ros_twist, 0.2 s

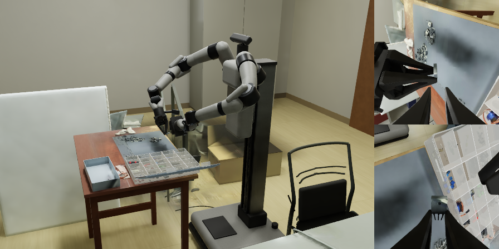R 411 -38 118, -10 54 -83, 33 81 49, 14. L 385 19 145, 13 -81 -58, -10 57 -82, 16. Camera 911 1702 823, -32 -88 -34, -94 34 0

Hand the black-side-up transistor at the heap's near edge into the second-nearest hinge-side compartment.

right_twist: {linear: {x: 0.001, y: 0.015, z: 0.006}, angular: {x: 0.00, y: 0.03, z: -0.07}}
right_gripper: {position: 0.009}
left_twist: {linear: {x: 0.002, y: -0.021, z: -0.017}, angular: {x: -0.09, y: -0.02, z: 0.01}}
left_gripper: {position: 0.016}
